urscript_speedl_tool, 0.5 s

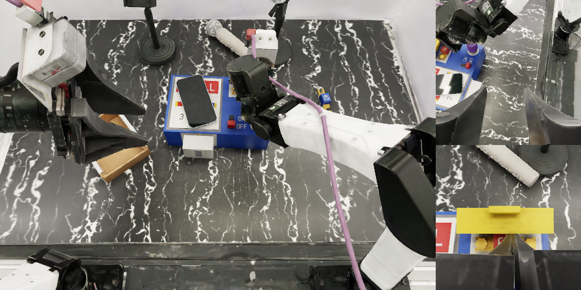R 84 590 448, 7 42 90, 100 0 -7, 0. L -104 336 189, 93 31 18, 20 -3 -98, 42. Camera 717, 0 91 42, 100 0 0

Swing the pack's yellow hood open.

speedl(in_tool([0.015, 0.001, 0.031, -0.01, 0.01, 0.01]), a=5) # right
rq_move(255) # right
speedl(in_tool([0.000, 0.000, 0.000, 0.00, 0.00, 0.00]), a=5) # left
rq_move(135) # left
